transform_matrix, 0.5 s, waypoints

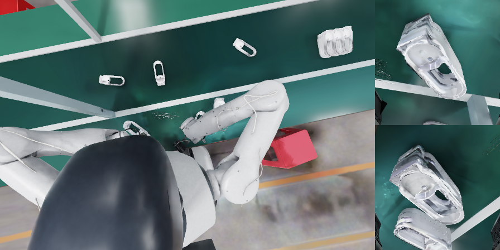R 184 -141 139, -3 5 -100, 84 55 0, 120. L 190 180 137, -5 -2 -100, -26 96 0, 120. Camera 176 -120 1069, 6 -2 -100, -20 -98 0
right matrix: -0.545 0.838 -0.028 0.184 0.837 0.546 0.046 -0.141 0.054 0.002 -0.999 0.139; gripper: 0.120
left matrix: -0.963 -0.265 -0.053 0.190 -0.264 0.964 -0.017 0.180 0.055 -0.002 -0.998 0.137; gripper: 0.120

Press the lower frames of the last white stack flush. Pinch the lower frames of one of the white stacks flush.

right matrix: -0.506 0.862 -0.022 0.177 0.861 0.506 0.053 -0.135 0.057 0.008 -0.998 0.140; gripper: 0.121
left matrix: -0.974 -0.220 -0.054 0.181 -0.220 0.975 -0.012 0.179 0.055 0.001 -0.998 0.139
